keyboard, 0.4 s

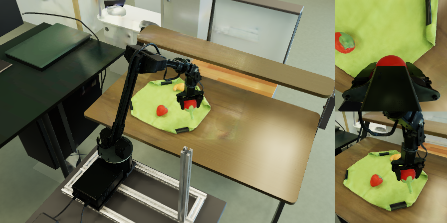R 80 793 856, 0 100 0, 98 0 19, 50. Camera 858, 0 70 72, 100 0 0

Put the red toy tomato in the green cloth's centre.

> a23 f2 w27 q16 x41
